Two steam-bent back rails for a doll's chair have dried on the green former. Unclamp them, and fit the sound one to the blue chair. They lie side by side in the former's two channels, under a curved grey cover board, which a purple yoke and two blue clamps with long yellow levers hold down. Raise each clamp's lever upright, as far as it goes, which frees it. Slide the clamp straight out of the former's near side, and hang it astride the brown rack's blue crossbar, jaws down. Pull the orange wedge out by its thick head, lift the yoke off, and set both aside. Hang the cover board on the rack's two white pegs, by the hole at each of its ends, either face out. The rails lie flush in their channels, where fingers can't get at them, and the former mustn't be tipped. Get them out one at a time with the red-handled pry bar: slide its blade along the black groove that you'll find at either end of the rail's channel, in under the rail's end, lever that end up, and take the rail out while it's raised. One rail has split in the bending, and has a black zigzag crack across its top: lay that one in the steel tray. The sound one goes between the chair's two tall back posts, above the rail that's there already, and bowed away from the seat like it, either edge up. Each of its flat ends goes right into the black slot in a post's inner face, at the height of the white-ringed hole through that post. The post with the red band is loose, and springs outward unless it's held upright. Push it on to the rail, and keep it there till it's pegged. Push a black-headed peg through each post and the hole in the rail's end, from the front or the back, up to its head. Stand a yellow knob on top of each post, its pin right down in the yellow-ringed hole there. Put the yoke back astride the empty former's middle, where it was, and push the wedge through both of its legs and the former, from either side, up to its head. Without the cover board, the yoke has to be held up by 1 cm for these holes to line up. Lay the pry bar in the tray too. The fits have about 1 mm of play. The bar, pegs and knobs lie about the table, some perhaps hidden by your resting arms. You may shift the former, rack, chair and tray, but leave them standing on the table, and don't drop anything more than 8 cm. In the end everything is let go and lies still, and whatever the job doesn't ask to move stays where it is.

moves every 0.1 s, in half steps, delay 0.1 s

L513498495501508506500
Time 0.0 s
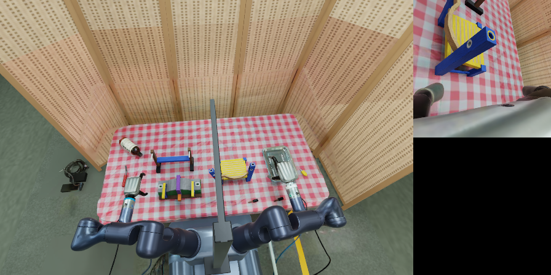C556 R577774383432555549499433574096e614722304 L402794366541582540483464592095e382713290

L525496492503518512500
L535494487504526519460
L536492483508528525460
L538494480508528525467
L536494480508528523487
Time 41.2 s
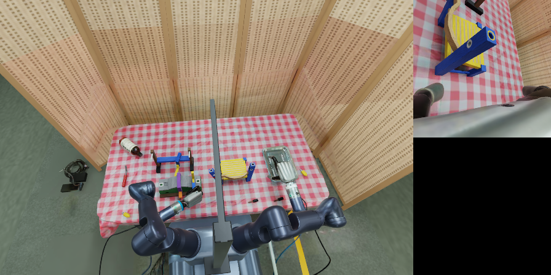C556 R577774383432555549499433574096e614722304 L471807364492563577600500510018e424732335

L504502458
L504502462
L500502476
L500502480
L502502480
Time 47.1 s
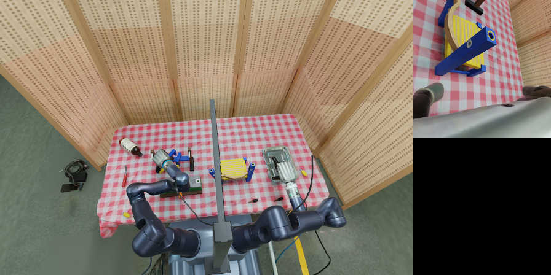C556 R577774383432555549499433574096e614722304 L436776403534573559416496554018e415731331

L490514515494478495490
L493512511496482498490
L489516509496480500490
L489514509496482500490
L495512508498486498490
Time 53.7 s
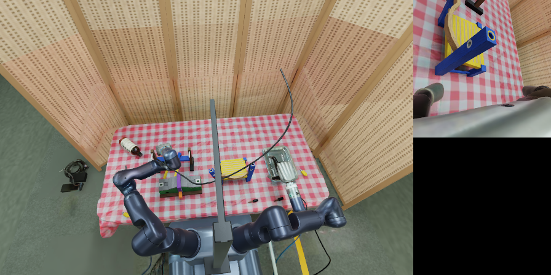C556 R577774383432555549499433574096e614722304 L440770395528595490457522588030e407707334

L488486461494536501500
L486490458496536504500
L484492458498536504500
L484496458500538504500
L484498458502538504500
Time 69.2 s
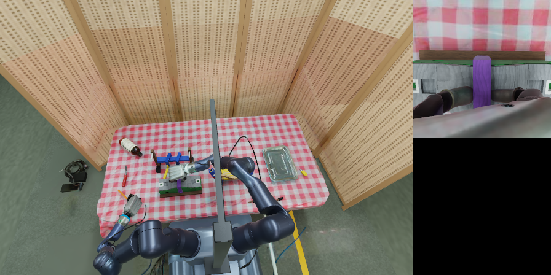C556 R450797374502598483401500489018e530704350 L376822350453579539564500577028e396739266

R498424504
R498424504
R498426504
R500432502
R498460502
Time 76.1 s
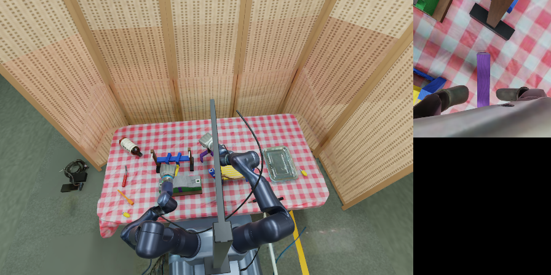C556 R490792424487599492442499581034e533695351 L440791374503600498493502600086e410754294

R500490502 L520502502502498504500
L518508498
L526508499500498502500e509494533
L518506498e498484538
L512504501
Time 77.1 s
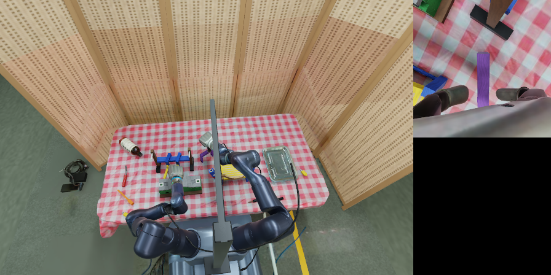C556 R490790424487599492442499582034e533693351 L449793374501600501490499600086e412751307

hold
hold
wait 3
L500516498
L500530498
L500526498
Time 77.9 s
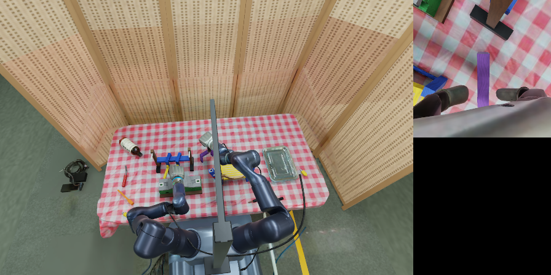C556 R490790424487599492442499582034e533693351 L449795374500600501490499600087e413750310

L500520500e491486513
L500520500e488482517
L494518499
L498508500500502500460
L498502502500500500460
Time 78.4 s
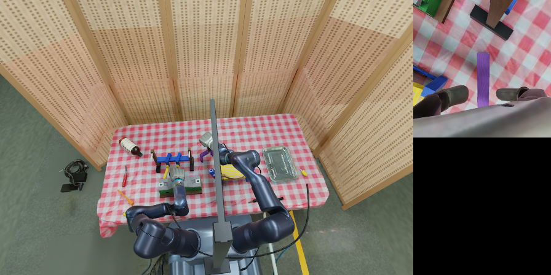C556 R490790424487599492442499582034e533693351 L450800374500600500490500600079e412748311

L496500500500500500460
L496500500500500500460
L498500500500500500460
L498500500500498502460
L498484500
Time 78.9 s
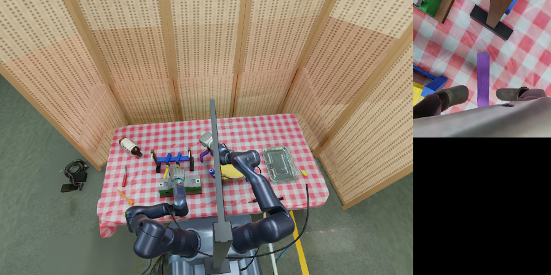C556 R490790424487599492442499582034e533693351 L450800374500600501491500600070e411748311

L498468500
L500474502e494482520
L502490504e493486513
hold
hold
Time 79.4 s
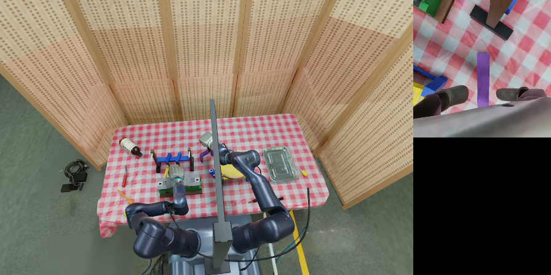C556 R490790424487599492442499582034e533693351 L449796374499600500489500599070e411746314

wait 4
L492488499497494492490
L484476500493484485490
L472468501492474479490
L472466499490472475490
L472464499490470475490e487480511
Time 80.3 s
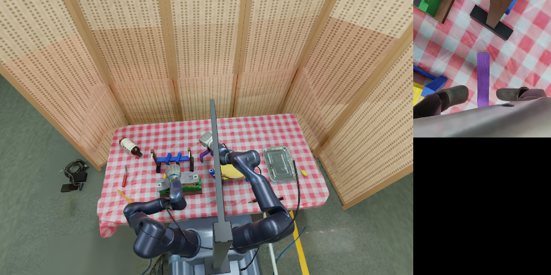C556 R490790424487599492442499582035e533693351 L446792374511599496479506597070e410745314

L474464499490470477490e488478515
L478464500492470477490
L480466498492468475490
L482470496492468477490
L484470496494468477490
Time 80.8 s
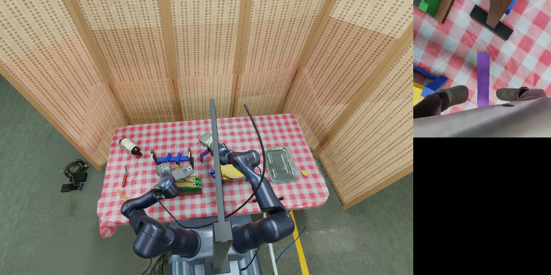C556 R490790424487599492442499582035e533693351 L441783373534594495456521587070e409742317

L486472495496468478490
L486474495496468478490e491480513
L488476495494468479490e488476515
L486474495494470481490
L493476493496468480490
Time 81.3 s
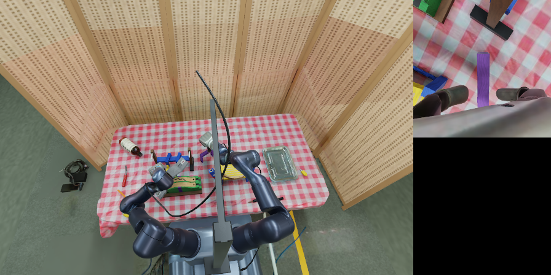C556 R490790424487599492442499582035e533693351 L437777372552585503438535571070e408738320

L493478493498466480490
L497482492498466480490e483474506
L497482492498466480490e463454504
L493484491498470484490
L495486491498470484490
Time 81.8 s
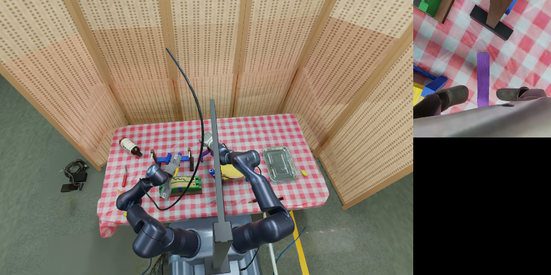C556 R490790424487599492442499582035e533693351 L437771370564574521428549549070e405733322

L497488490498468484490e472462497
L497488492500466484490
L499490492500468484490
L501492492500468484490
L501492492502468484490
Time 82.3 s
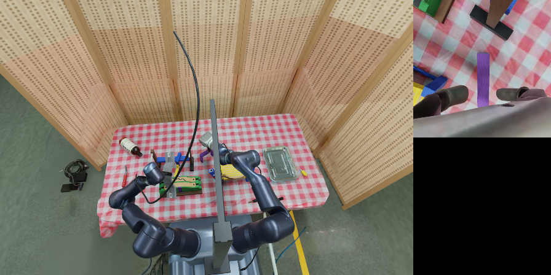C556 R490790424487599492442499582035e533693351 L437768369565564541425561526070e401726322

L501494492502468484490
L501496494502466484490
L503498494502466484490
L505500494502468484490
L504502496504468484490
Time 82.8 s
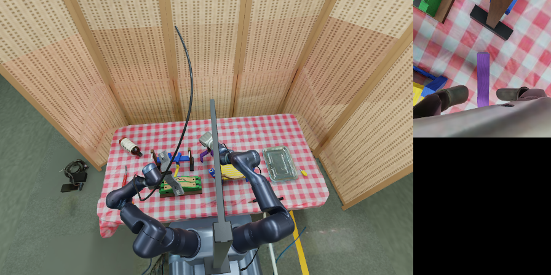C556 R490790424487599492442499582035e533693351 L438766368558553562430572504070e399724321

L504502498504468484490e493496493
L506504499504468482490e493496493
L506506503506468482490
L506508505506468484490
L507510507506468482490e495502493
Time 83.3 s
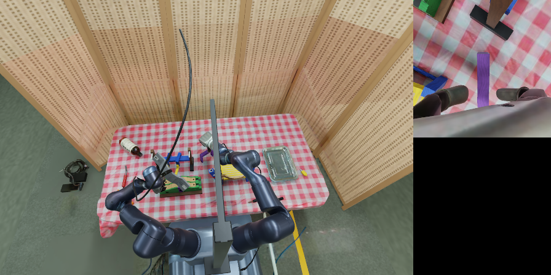C556 R490790424487599492442499582035e533693351 L439767369543541580443582488070e398725319

L507512509506468482490e489494489
L503514510506470482490
L503514514508470481490
L502514518510468479490e492508483
L504516522510470479490e490502483
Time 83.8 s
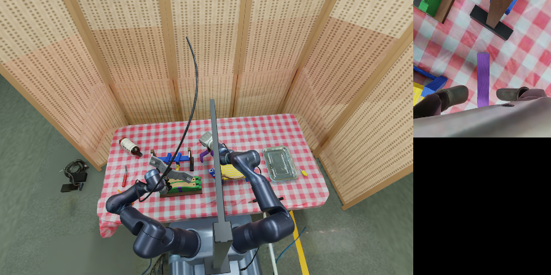C556 R490790424487599492442499582035e533693351 L440770373523530593463591480070e398729317

L499514528510472479490
L497516534510470477490
L496514536508474477490
L495512532508480481490
L493508527508484485490
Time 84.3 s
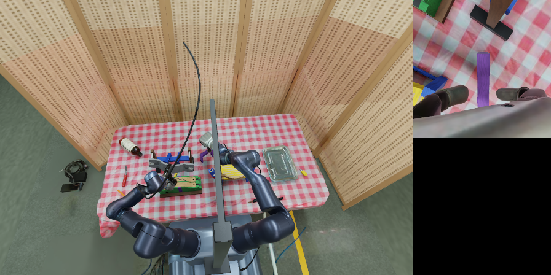C556 R490790424487599492442499582035e533693351 L440773380504519598486597482070e398733312

L496506518505490488490
L496502516503492490490
L496500516503494492490
L496500516503494494490
L497502514503494494490
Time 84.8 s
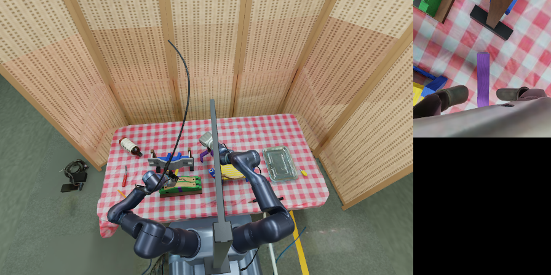C556 R490790424487599492442499582035e533693351 L439774385499515599495599485070e398737309

L497502514503494492490
L497500512503496492490
L495500510502496496490
L498500504
hold
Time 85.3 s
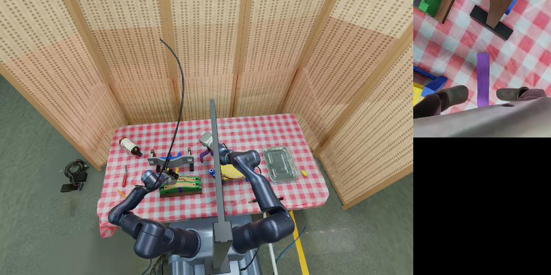C556 R490790424487599492442499582035e533693351 L439774388496513599500599487070e399738308

hold
hold
L498504516
L497506530498500500490
L498502524
L500500520
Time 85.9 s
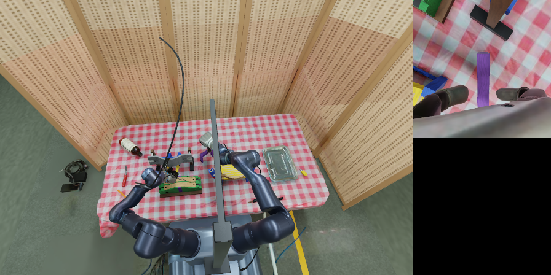C556 R490790424487599492442499582035e533693351 L438775391495514599500599486070e400738310

L498502522
L498500524
L498498516
L499500514
L499502514
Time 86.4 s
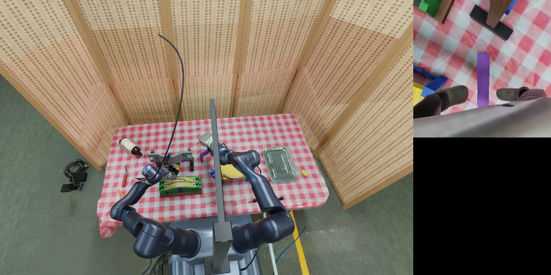C556 R490790424487599492442499582035e533693351 L438776395496515599500599485070e401737312

L499502514
L501502514
L501504514
L501502510
L502502504500500500527
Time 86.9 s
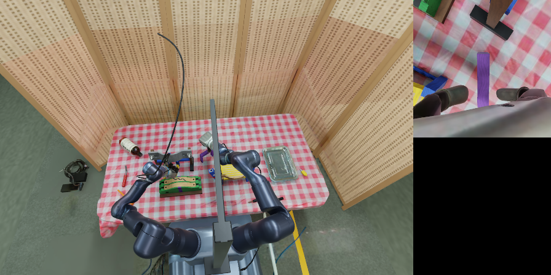C556 R490790424487599492442499582035e533693351 L438777399495514599500599486070e401737314

L502500500498500500527
L500500500498500500521
L500500500500500500506
hold
hold
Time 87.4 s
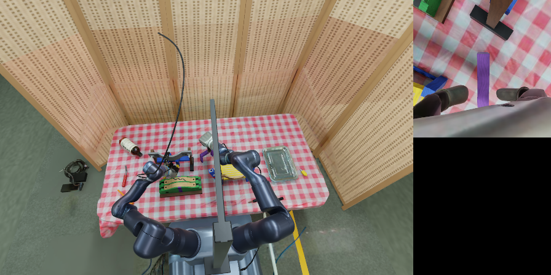C556 R490790424487599492442499582035e533693351 L438776399495514599500599486086e401736314

hold
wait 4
L495498473498502504500
L489496447497504508500
L467502444494508521460
L452508459493514533460
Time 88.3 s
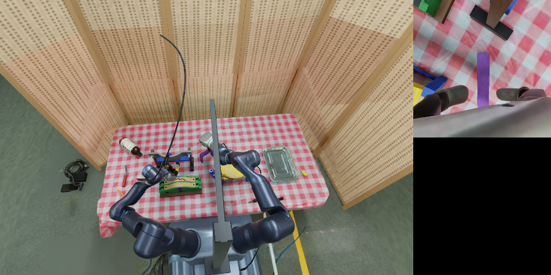C556 R490790424487599492442499582035e533693351 L437776392497516599495599484078e399736312

L443512468490516537471
L442516472488516537493
L442520476488516535500
L444522480488516535500
L440524482486516535500
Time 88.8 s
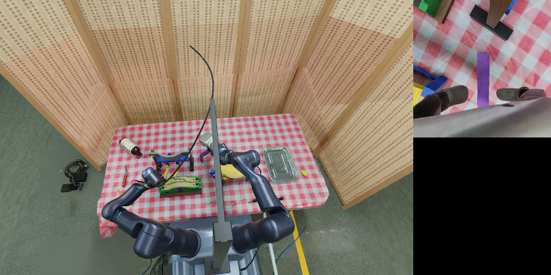C556 R490790424487599492442499582035e533693351 L424781385506526596463590478041e395730311

L441526484487518533500
L441528488487518533500
L441530488485518533500
L439530492485518533500
L440530494485518533500
